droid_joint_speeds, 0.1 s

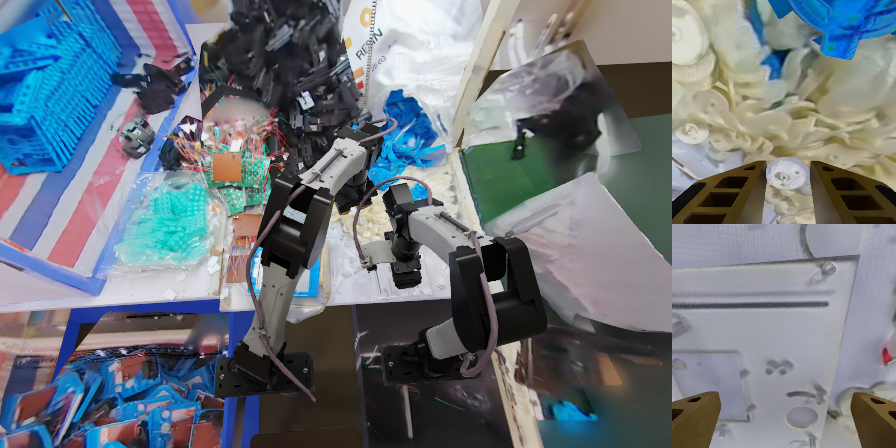R joints 10 87 44 -48 1 -84, 222 -141 18, -1 0 -100, 100 7 -1, 77. L joints -30 130 107 -67 1 -45, 376 -40 37, -1 0 -100, 26 -97 -1, 24. Camera -85 29 842, 46 -3 -89, -7 -100 0

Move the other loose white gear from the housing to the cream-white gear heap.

[-0.01, 0.05, -0.05, 0.10, 0.00, -0.01, 0.19, 0.00, 0.00, 0.00, 0.00, 0.00, 0.00, 0.85]
